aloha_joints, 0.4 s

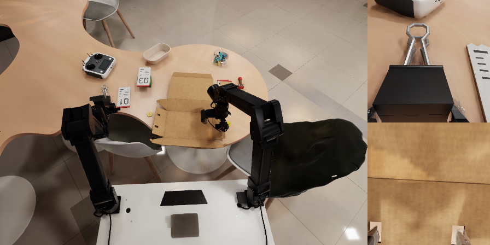R joints 19 114 85 -62 8 -63, 361 -209 38, -2 -14 -99, 99 -12 0, 67. L joints 12 128 54 57 5 0, 528 413 13, 93 14 -34, 16 -99 1, 56. Camera -145 12 875, 53 -3 -85, -5 -100 1
[0.204, 2.229, 0.947, 0.994, 0.080, 0.008, 0.63, 0.324, 1.998, 1.481, -1.075, 0.145, -1.107, 0.77]

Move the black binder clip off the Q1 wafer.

[0.201, 2.230, 0.951, 0.991, 0.077, 0.008, 0.84, 0.325, 1.968, 1.559, -1.187, 0.142, -1.107, 0.76]
